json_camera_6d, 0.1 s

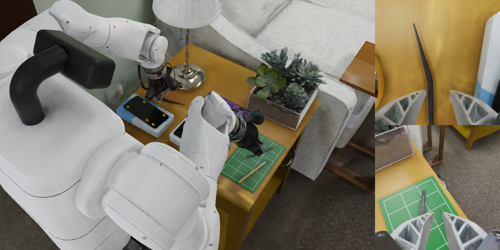R 219 62 1228, 58 29 76, 41 70 -58, 18. L -94 -103 1461, 10 50 86, -50 77 -39, 29. Camera 1089, 0 -64 -77
{"right": {"position": [0.219, 0.062, 1.228], "rotation": [0.703, -0.651, -0.288, 0.410, 0.701, -0.584], "gripper": 0.018}, "left": {"position": [-0.094, -0.103, 1.461], "rotation": [0.861, 0.389, -0.327, -0.498, 0.775, -0.390], "gripper": 0.029}}

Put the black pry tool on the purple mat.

{"right": {"position": [0.219, 0.062, 1.228], "rotation": [0.703, -0.650, -0.288, 0.410, 0.701, -0.584], "gripper": 0.019}, "left": {"position": [-0.093, -0.106, 1.461], "rotation": [0.860, 0.391, -0.327, -0.499, 0.777, -0.383], "gripper": 0.029}}
